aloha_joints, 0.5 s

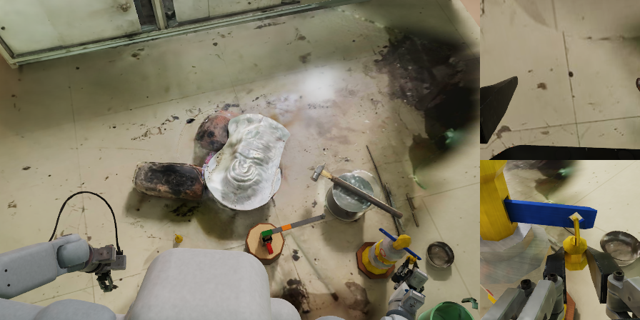R joints -107 65 53 96 43 1 7, 300 -597 205, 78 -43 -46, -48 -88 0, 21. L joints -1 -7 89 -106 -18 19 26, 227 363 135, 4 -17 -98, -99 -17 -1, 101. Camera -7 -37 1476, 45 1 -89, 5 -100 2
[-0.018, -0.129, 1.559, -1.856, -0.317, 0.338, 0.455, 1.00, -1.872, 1.137, 0.922, 1.673, 0.746, 0.026, 0.115, 0.20]

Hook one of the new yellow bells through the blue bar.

[-0.018, -0.129, 1.559, -1.856, -0.317, 0.338, 0.455, 1.00, -1.897, 1.099, 0.949, 1.742, 0.801, -0.129, 0.157, 0.33]
